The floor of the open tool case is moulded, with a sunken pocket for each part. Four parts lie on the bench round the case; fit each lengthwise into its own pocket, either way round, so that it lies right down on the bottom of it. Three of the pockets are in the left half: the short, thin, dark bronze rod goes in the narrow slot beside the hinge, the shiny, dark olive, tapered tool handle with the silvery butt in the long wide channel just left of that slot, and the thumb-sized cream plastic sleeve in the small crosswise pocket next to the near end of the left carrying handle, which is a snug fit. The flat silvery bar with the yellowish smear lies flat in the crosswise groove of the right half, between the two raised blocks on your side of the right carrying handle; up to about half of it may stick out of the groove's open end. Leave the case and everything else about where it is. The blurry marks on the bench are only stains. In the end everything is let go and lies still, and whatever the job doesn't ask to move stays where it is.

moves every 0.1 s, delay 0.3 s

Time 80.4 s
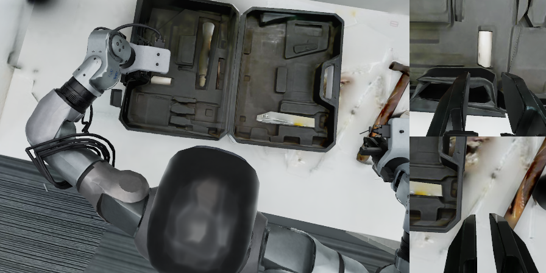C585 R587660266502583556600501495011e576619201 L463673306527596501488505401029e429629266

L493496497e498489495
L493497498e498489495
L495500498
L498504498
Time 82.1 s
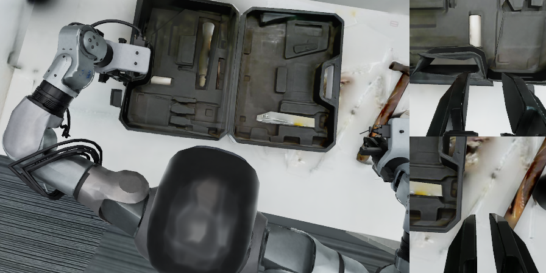C585 R587660266502583556600501495011e576619201 L457665303528596499485504401029e425621261

done
